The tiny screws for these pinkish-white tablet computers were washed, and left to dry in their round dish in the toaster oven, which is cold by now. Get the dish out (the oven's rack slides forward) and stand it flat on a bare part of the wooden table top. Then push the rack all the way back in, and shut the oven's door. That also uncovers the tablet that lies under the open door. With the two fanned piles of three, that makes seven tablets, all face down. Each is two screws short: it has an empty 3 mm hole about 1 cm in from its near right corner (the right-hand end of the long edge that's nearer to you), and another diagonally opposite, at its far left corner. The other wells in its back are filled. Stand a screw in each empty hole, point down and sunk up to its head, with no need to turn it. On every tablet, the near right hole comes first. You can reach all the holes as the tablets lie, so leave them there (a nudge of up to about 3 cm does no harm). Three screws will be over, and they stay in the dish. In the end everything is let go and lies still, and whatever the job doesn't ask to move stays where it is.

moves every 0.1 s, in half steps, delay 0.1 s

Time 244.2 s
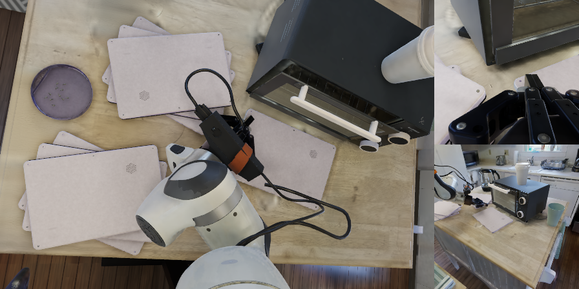C574 R565672281566543562568501427002e523540187

R501504502
R501504502
R501504502
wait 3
R510506515
R516510525
R521512534
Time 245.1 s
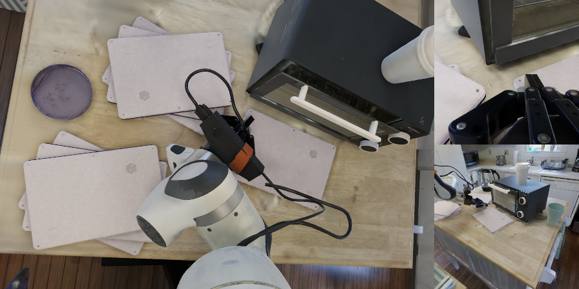C574 R566672281565544562569500427002e523540187

R523516539
R518516537
R514516535
R509516529
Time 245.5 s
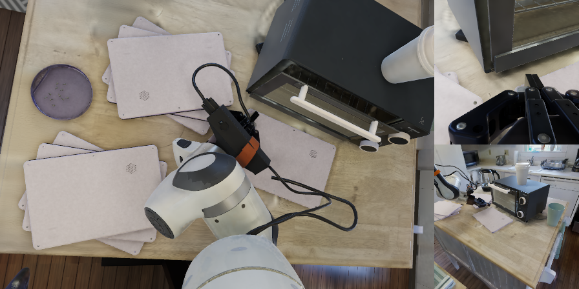C574 R569673284565544561568500427002e524541189

R504516523
R501518520
R500516516
R499514514
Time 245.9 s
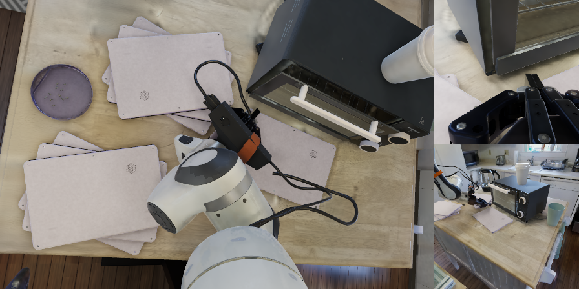C574 R570674285566544561568500427002e524543190

R499512514
R499510514
R499510514
R499510511
